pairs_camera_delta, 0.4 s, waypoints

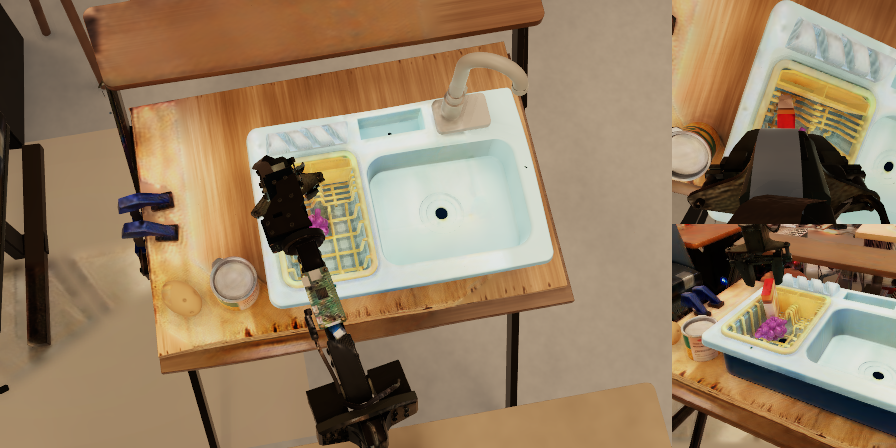R -59 -32 1176, 2 7 100, 86 -50 2, 37. Camera 1253, 0 -30 -95

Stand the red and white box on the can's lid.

position x=+1 y=+1 z=+27 rotation rx=-0.6 ry=-0.1 rz=+0.3 grip=-1
